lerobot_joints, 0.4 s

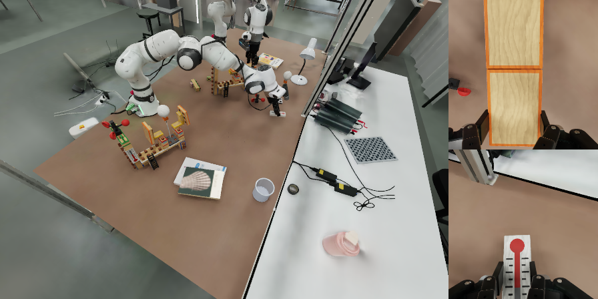R joints 24 63 0 -62 -2 155 5, 811 -158 56, 47 18 -86, 37 -93 0, 36. L joints -38 26 -8 -97 5 122 83, 486 66 187, -1 -1 -100, -77 64 0, 64. Camera 865 -1173 860, -23 55 -80, 89 46 6
{"right_j1.pos": 24.1, "right_j2.pos": 63.5, "right_j3.pos": 0.4, "right_j4.pos": -62.3, "right_j5.pos": -1.8, "right_j6.pos": 154.9, "right_j7.pos": 5.0, "right_grip.pos": 41, "left_j1.pos": -37.7, "left_j2.pos": 25.7, "left_j3.pos": -8.1, "left_j4.pos": -97.4, "left_j5.pos": 5.3, "left_j6.pos": 122.0, "left_j7.pos": 83.0, "left_grip.pos": 72}

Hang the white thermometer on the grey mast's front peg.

{"right_j1.pos": 24.1, "right_j2.pos": 62.3, "right_j3.pos": 0.4, "right_j4.pos": -64.3, "right_j5.pos": -1.8, "right_j6.pos": 155.3, "right_j7.pos": 5.0, "right_grip.pos": 0, "left_j1.pos": -37.7, "left_j2.pos": 25.7, "left_j3.pos": -8.1, "left_j4.pos": -97.4, "left_j5.pos": 5.3, "left_j6.pos": 122.0, "left_j7.pos": 83.0, "left_grip.pos": 26}
